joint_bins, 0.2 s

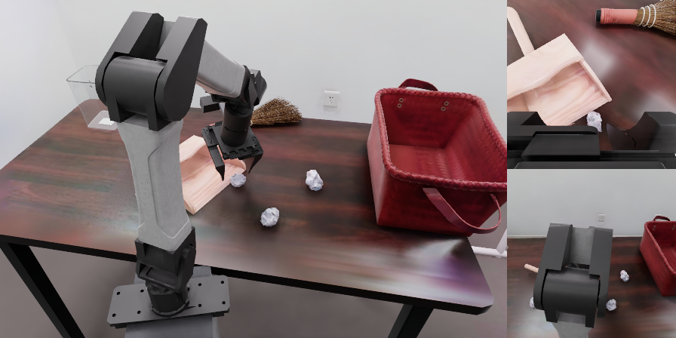R joints -29 96 60 -38 -17 -44, 292 -137 42, 39 12 -91, 30 -95 0, 63. Camera -345 -101 550, 78 -10 -62, -12 -99 0

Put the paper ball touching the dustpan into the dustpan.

127 137 124 141 128 127 209
